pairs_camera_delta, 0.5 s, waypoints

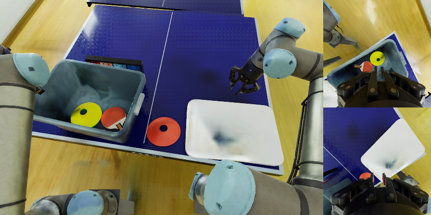R 323 -77 775, -19 52 83, 64 71 -29, 32. L -477 -70 681, -4 35 94, -72 -66 21, 15. Camera 979, -1 -50 -87

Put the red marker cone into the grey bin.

R: position x=+0 y=+0 z=+0 grip=-32 | L: position x=+0 y=+0 z=+0 rotation rx=-0.2 ry=+0.0 rz=+0.0 grip=+1
